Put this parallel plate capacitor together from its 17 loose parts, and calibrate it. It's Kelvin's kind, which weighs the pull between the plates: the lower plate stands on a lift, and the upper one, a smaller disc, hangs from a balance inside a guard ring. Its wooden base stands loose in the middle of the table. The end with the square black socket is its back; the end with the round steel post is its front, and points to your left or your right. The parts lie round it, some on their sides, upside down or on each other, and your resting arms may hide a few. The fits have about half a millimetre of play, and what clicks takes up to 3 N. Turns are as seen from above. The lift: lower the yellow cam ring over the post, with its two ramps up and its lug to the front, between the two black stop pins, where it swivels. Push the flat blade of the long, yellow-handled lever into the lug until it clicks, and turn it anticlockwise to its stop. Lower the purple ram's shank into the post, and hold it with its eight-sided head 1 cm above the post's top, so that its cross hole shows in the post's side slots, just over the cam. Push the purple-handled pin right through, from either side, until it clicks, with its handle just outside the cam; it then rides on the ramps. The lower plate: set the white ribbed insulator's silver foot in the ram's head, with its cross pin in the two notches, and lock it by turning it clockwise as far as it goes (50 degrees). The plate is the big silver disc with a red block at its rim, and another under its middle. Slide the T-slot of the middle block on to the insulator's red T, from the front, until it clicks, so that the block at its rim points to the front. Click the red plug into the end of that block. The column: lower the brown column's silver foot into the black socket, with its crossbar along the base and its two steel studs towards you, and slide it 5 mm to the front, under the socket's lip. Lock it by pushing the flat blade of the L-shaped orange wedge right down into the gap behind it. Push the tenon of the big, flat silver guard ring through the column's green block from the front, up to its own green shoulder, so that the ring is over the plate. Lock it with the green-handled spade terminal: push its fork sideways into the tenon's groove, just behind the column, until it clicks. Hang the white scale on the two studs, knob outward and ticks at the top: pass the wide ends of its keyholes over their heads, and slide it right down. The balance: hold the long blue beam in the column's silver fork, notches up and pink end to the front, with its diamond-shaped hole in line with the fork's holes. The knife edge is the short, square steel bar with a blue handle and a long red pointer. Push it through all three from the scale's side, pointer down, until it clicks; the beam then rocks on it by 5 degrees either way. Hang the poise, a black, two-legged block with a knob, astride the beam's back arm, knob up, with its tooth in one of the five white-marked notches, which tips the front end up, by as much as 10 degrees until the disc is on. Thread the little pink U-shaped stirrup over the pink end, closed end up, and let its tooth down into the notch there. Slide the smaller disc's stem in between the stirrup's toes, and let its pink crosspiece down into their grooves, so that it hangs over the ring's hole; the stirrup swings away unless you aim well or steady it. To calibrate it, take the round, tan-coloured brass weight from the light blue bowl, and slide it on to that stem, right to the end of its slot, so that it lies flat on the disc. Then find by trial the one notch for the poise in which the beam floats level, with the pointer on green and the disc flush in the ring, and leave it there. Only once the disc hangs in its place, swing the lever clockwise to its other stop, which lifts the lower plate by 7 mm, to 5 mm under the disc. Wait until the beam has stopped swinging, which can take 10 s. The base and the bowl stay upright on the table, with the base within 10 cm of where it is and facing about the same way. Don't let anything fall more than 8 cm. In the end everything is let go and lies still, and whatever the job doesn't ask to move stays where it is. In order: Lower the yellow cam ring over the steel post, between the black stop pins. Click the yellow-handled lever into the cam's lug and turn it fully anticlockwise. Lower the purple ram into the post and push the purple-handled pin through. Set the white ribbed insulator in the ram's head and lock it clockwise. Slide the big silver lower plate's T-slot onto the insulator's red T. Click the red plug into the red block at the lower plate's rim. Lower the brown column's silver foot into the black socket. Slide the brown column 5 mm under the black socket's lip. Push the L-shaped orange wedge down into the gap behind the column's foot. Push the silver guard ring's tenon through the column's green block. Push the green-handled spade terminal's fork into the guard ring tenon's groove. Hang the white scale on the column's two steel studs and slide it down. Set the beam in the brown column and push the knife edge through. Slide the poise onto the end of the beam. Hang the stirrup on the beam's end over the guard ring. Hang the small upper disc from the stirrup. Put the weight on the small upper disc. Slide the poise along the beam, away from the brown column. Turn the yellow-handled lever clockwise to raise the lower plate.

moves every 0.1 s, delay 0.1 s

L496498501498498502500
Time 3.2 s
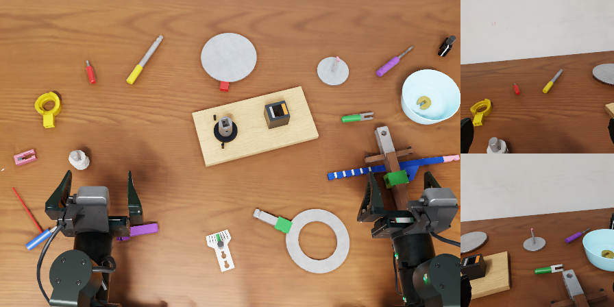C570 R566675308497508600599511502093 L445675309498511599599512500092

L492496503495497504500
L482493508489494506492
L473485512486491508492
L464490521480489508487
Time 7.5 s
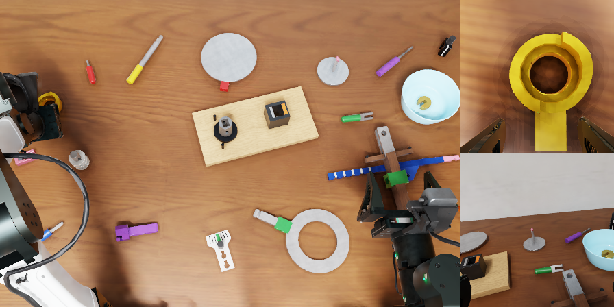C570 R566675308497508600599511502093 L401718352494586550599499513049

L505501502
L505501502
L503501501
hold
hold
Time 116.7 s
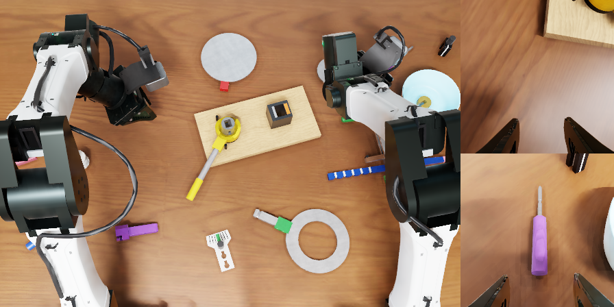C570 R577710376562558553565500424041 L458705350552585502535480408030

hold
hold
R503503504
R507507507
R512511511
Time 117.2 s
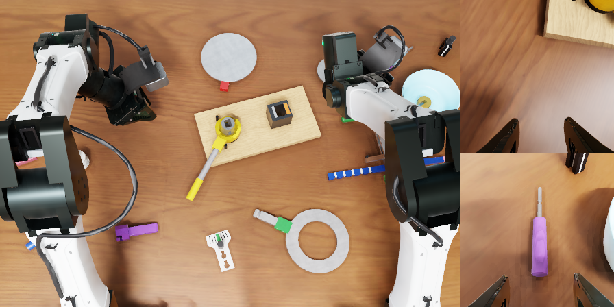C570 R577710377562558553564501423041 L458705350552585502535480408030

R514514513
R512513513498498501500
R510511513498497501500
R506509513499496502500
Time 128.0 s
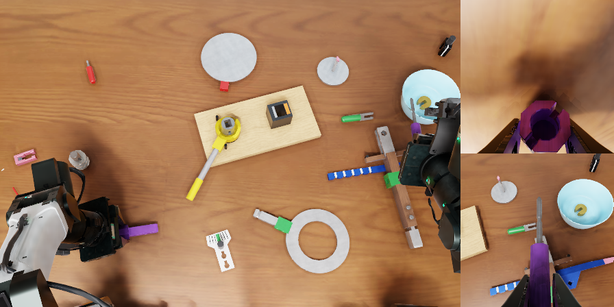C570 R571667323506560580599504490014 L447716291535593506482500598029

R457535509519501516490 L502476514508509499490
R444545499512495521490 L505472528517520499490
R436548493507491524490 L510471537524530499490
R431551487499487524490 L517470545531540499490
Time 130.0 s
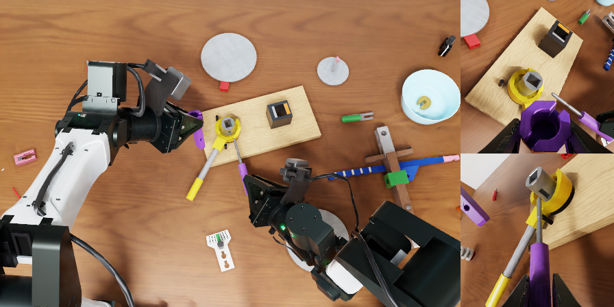C570 R504707316444535575569570519014 L485686338574560530557466425029

R495511506 L533482516535531500490
R496510504 L529486513529527499490
R499509505 L525489511524523498490
R500507503 L519492509518516497490
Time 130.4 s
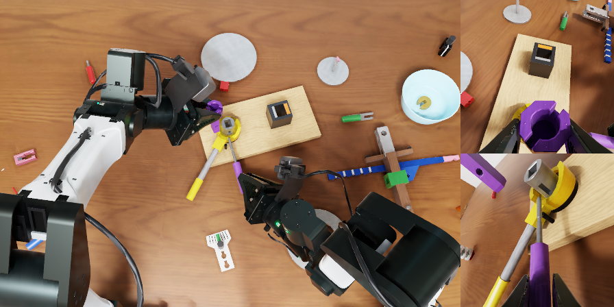C570 R502708317442535574568570520014 L493686342581554525536490407029

R501506502 L515493507513512497490
R501506501 L511494505507508497490
R501506501 L509496504504506497490
R501506501 L508494505504504497490
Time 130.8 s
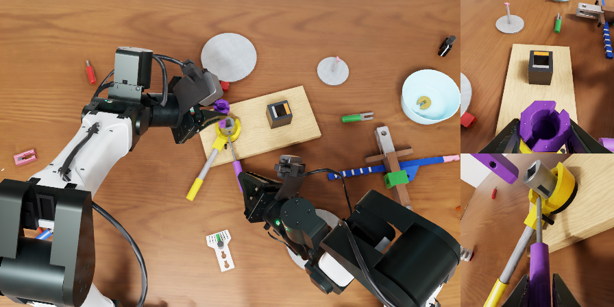C570 R502708318442535574568571520014 L494687342582552524530497405029

R501506501 L507493504504504497490
R501504500 L507494503503504497490
R500502500 L507494502502504497490
L507495501502504497490
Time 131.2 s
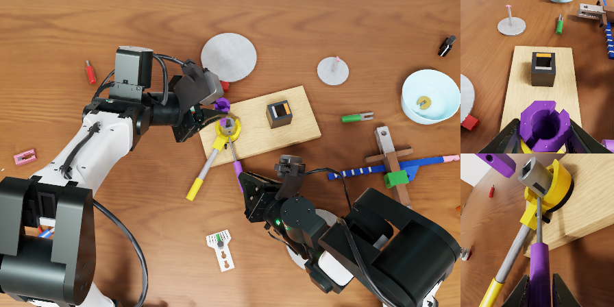C570 R502709318442536573568571519014 L495687343582551525529499404029

L507495501501504497490
L507495501501504498490
L506494501501503498490
L504493503502502498490
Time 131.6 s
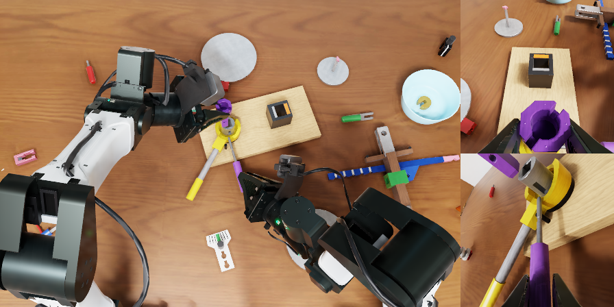C570 R502709318442536573568571519014 L496687343584550523527498404029

L502494502
L501496502
L500498502
L499499502
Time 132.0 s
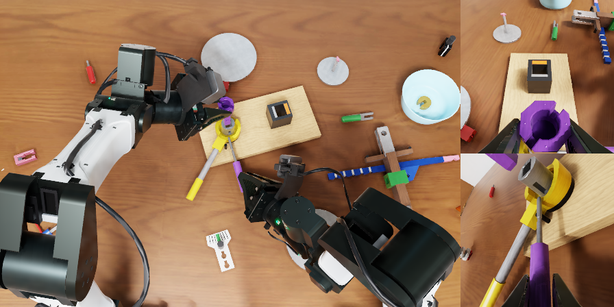C570 R502709318442536573568571519014 L497686343585548522526499403029

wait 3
L501502500
L503504499501499499490
L503505499
L502510494
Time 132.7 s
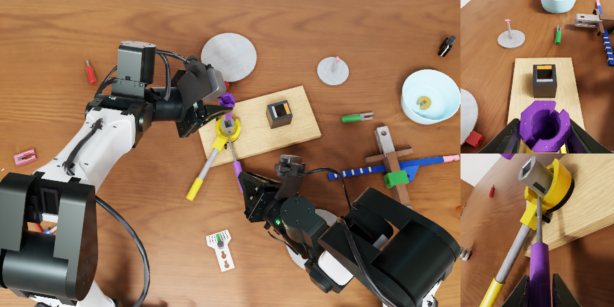C570 R502709318442536573568571519014 L497684345585546525526505403029

L500513492494499500490
L500513492494499500490
L500511492495499500490
L499510492495499500490
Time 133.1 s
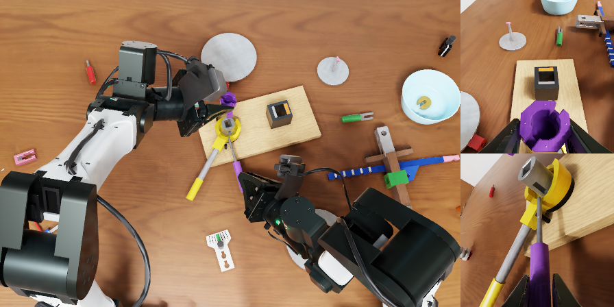C570 R502709318442536573568571519014 L497685345585546525526504403029

L499510492495499500490
L500510492495499500490
L500507494496499500490
L500504497
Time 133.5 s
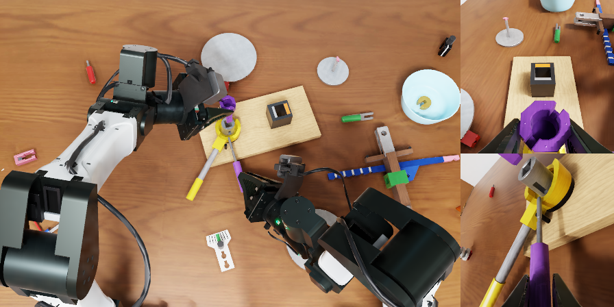C570 R502709318442536573568571519014 L497687344585547523526501403029

hold
hold
hold
hold
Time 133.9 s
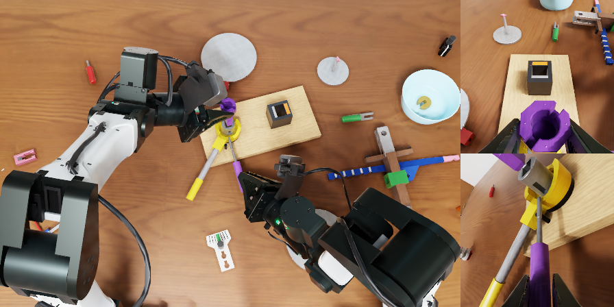C570 R502709318442536573568571519014 L497687343585547523526500404029

hold
L500501501
L500502501
L499503500
L499503500
L500503500
L500503501
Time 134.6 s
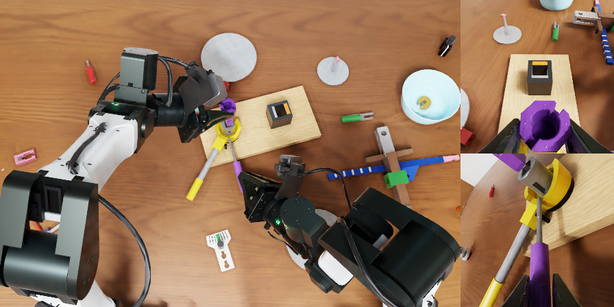C570 R502709318442536573568571519014 L497688343585547523526500404029

L500503500
L500504500
L499504500
L500503500
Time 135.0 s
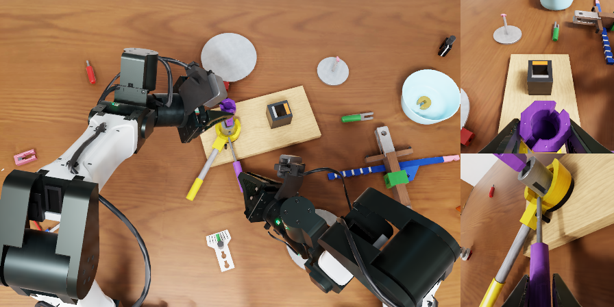C570 R502709318442536573568571519014 L497688343585547523526500404029

L500502500
L500502501
L500502501
L500502500
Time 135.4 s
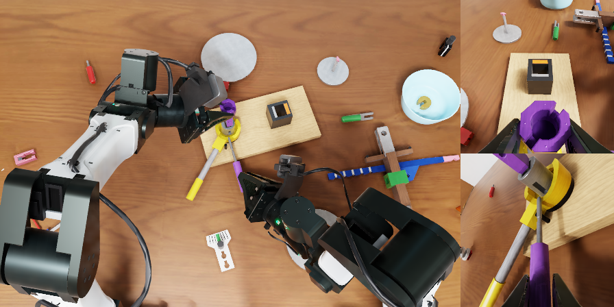C570 R502709318442536573568571519014 L497689343585547523526500404029

L500502500
L499503500
L500504500
L500503500
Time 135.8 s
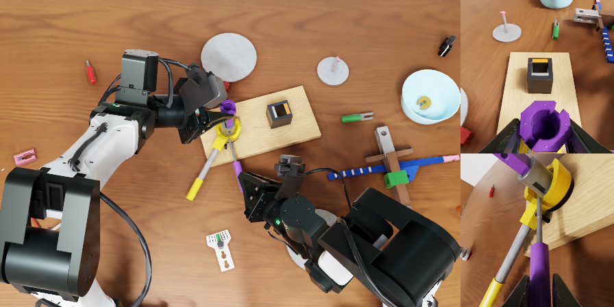C570 R502709318442536573568571519014 L497689343585547523526500404029

L500503500
L500503500
L500504500
L500503500
L500503500
L500503500
L500503500
L500503500
L500503500
L500503500
L500503500
L500503500
L499499501
L498494501499500502490
L499492501
L499489502
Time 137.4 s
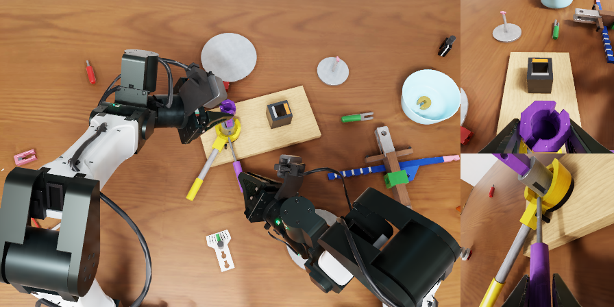C570 R502709318442536573568571519014 L497689343585548523527499404029

L499490502
L500490502
L500491502
L500492502
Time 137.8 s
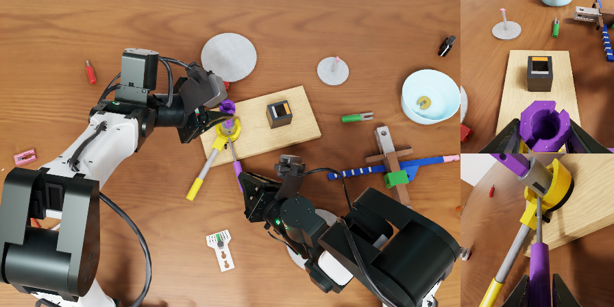C570 R502709318442536573568571519014 L497689343585548523527499404029

L500492502
L500493501
L500493502
L500493502
L500493501
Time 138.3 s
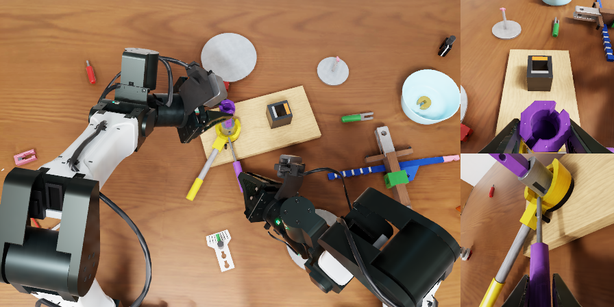C570 R502709318442536573568571519014 L497689343584549522527498404029

L500493501
L500494502
L500494502
L500494502
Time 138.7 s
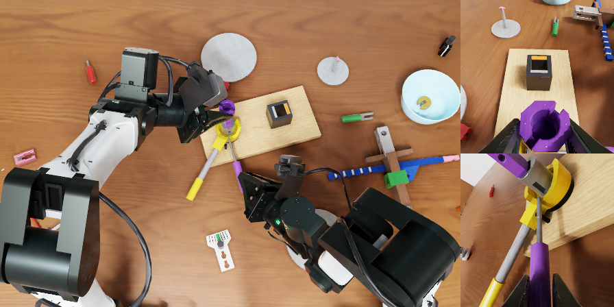C570 R502709318442536573568571519014 L497689343584549522527497404029

L500494502
L500494502
L500494502
L500495501
L500496501
L500497501
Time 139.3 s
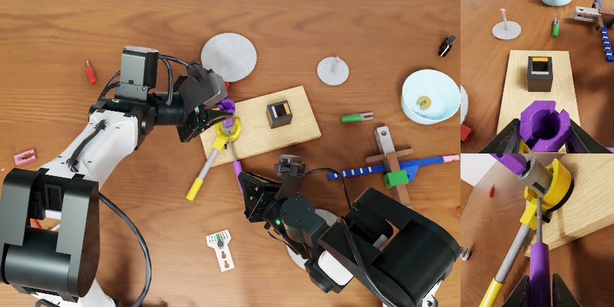C570 R502709318442536573568571519014 L497688343584549523527499404029

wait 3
L500500500
L501501501
L501502500
L500502500
L500503500
L500503500
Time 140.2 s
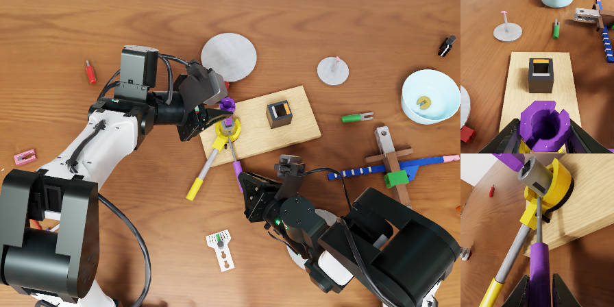C570 R502709318442536573568571519014 L497688344584548523526499404029

L500504500
L500504500
L500504500
L500505499
L500505499
L500507499
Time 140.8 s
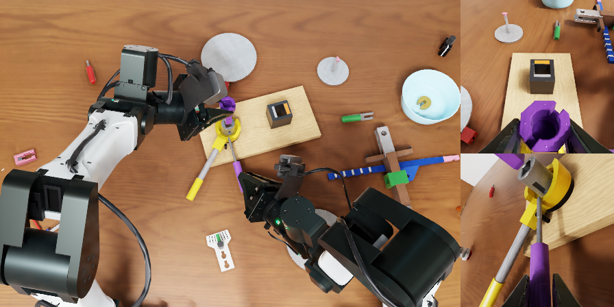C570 R502709318442536573568571519014 L497687344585548523526500404029

L500508498
L500509498
L500510497
L500512497
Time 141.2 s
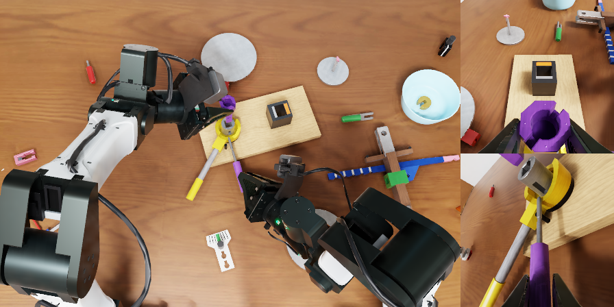C570 R502709318442536573568571519014 L497687345585547524526502404029

L500512496
L500513496497500500490
L499513495496500500490
L499514494496500500490
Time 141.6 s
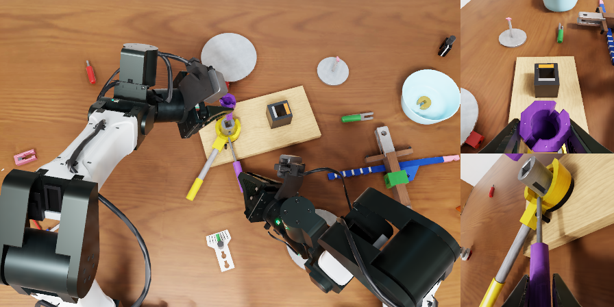C570 R502709318442536573568571519014 L497686345585547525526504404029

L499515494495500500490
L499515493495500500490
L499512495495500500490
L500510497496500500490
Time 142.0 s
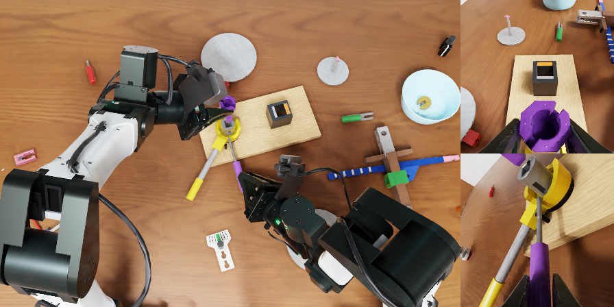C570 R502709318442536573568571519014 L497689344585547524526502404029

L500507498
L500504498
L500503499
L499503500
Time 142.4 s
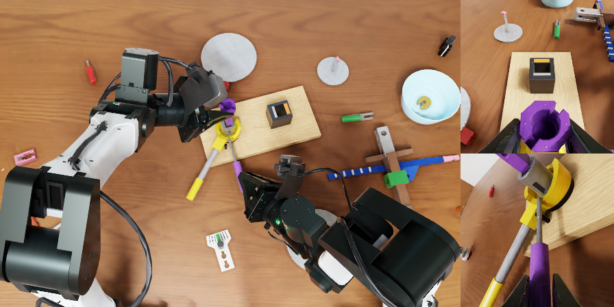C570 R502709318442536573568571519014 L497689344585547523526500403029

L500503500
L500502500
L500502500
L500502500
L500502500
L500502500
L500502500
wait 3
L499501500
L498500500
L497500500
L496499501500499501490
L497495501
L497495501
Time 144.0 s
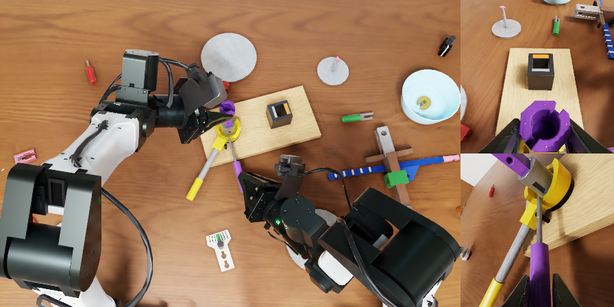C570 R502709318442536573568571519014 L497691344585548522526498404029

L499496500
L501498500
L501498500
L500498500
L500496500
L500495500
L500495500
L500495500
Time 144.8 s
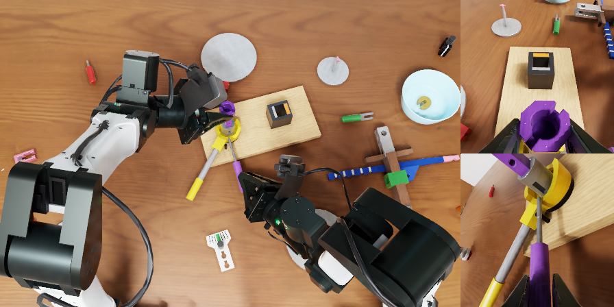C570 R502709318442536573568571519014 L497692344585548523527498404029

L500495500
L500495500
L500494500
L499494500
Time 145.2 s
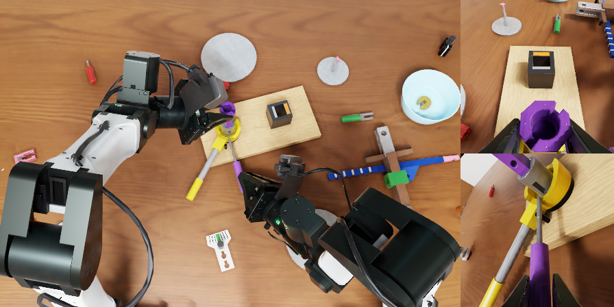C570 R502709318442536573568571519014 L497692344584549523527499404029

L499494500
L499494500
L499494500
L498499501
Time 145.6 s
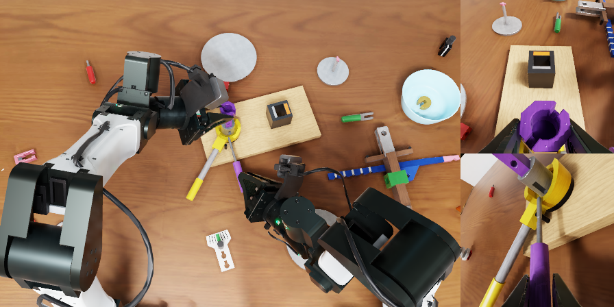C570 R502709318442536573568571519014 L497692344584549523527500404029

L498504502
L499509501
L500512501
L500515501
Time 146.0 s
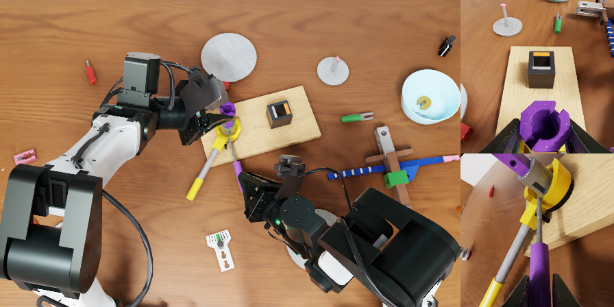C570 R502709318442536573568571519014 L497692343584548524527501404029

L500517501
L500517501
L500519502
L500520502
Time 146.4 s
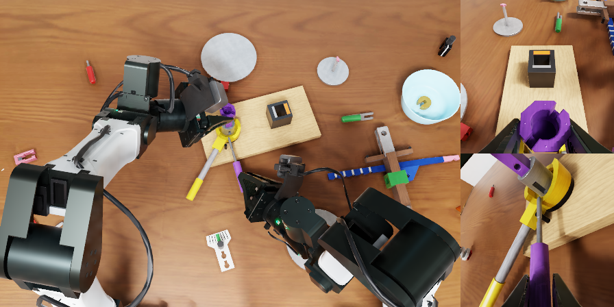C570 R502709318442536573568571519014 L497694343584548525527502404029

L500520502
L500519501
L500518501
L500517501
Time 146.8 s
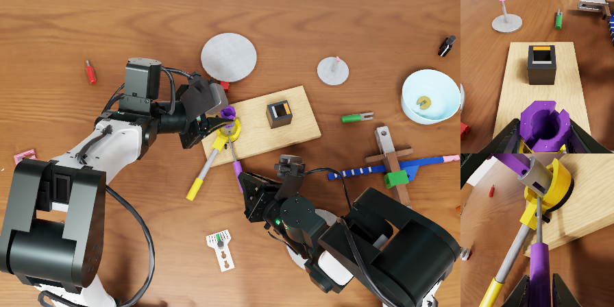C570 R502709318442536573568571519014 L497695343584548525527502404029

L500518501
L500518502
L500519502
L500519502
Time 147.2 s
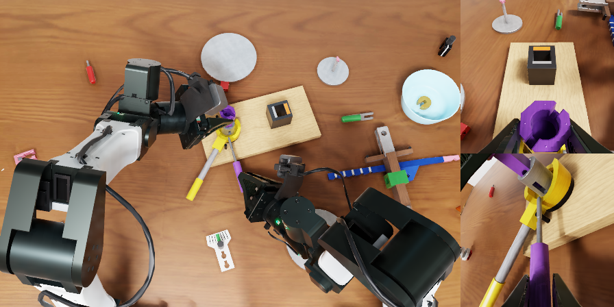C570 R502709318442536573568571519014 L497695343585547525527502404029

L500518502
L500517502
L500517502
L499515502
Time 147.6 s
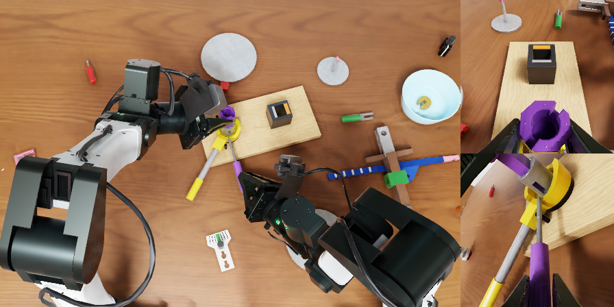C570 R502709318442536573568571519014 L497696343586546524526501404029

L498515502498499502490
L498515502498499503490
L498515502498499503490
L498515502498499503490
L498515502498499503490
L498514502498499503490
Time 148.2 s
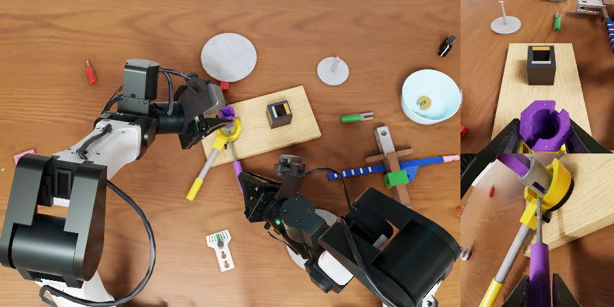C570 R502709318442536573568571519014 L497696343586545523526501403029

L498514502498499503490
L498514502498499503490
L498514502498499503490
L498514502498499503490
L500507502498499503490
L501499501499499502490
L502500502498499503490
L502501502497498504490
L500502504498498504490
L498503504499499502490
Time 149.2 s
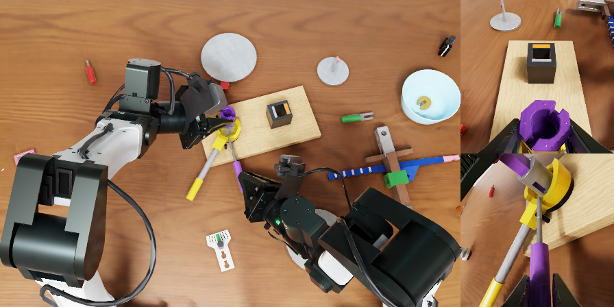C570 R502709318442536573568571519014 L497697344585548523527500404029

L498504503500499500490
L498506502
L498507501501500499490
L498505500
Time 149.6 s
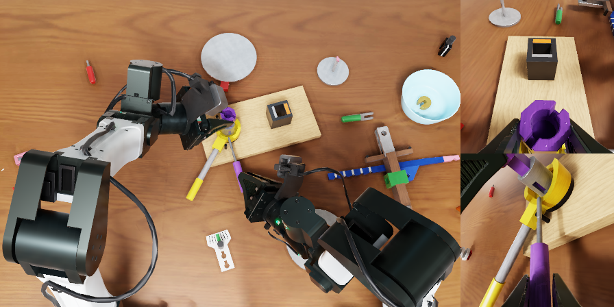C570 R502709318442536573568571519014 L497700344585548523527499404029

L499502500
hold
L499497500
L499497500
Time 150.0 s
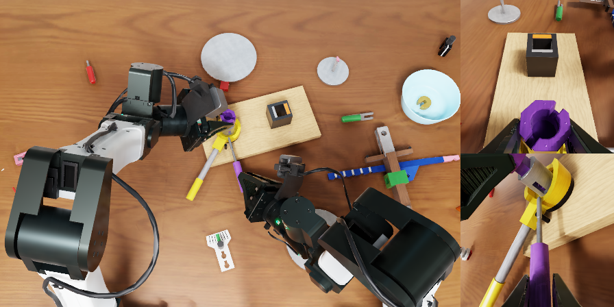C570 R502709318442536573568571519014 L497700344585548523527499404029

L499497500
L499497500
L500497500
L500497500
L499497500
L500497500
L500498500
L500498500
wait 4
R503498501499500499490
R505496503499499498490
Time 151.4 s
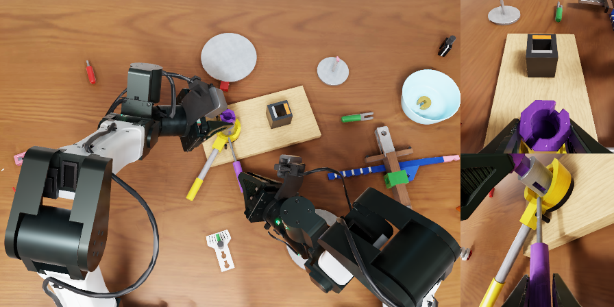C570 R502709318442536573568571519014 L497700344585547523527499404029

R505496503
R502497502
R500498500
R500497500
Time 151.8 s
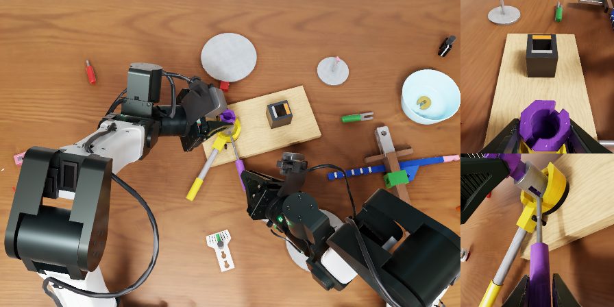C570 R504709318443538572569571517014 L497700344585547523527499404029

R500497500
R500497500
R500498500
R500498500
R499498500
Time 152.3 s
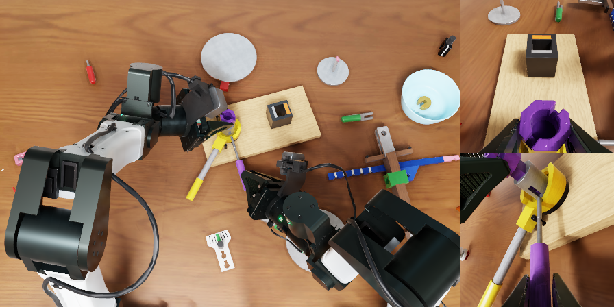C570 R504709318443538572569570518014 L497700344585547523527499404029

R499498500
R499498501
R499498500
R499498500
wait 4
R499499501
hold
R499499501
R499499502
R499499502
R499499503
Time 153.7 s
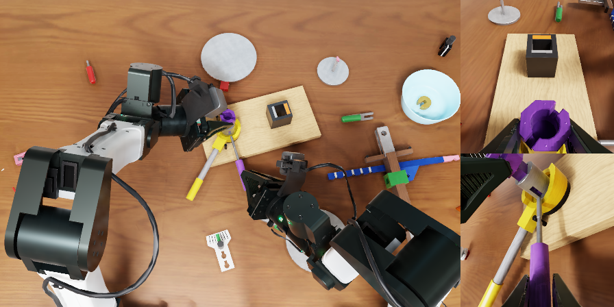C570 R504709319442538572569570518014 L497700344585547523527499404029

R499498503
R500499503
R500500502
R500500502
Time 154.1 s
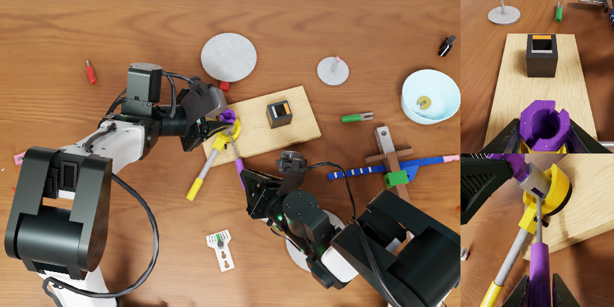C570 R503708319442538572569570519014 L497700344585547523527499404029

R500500502
R500500502
R500501502
R500501502
